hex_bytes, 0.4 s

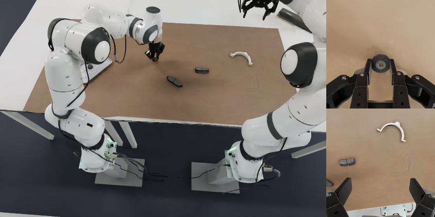R 448 619 815, 2 100 -5, 98 -3 -21, 88. L -43 934 837, 0 100 0, 81 0 58, 32. Camera 969, 1 89 45, 100 -1 0

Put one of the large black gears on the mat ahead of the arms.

800800800800800800013800807811800800800FED
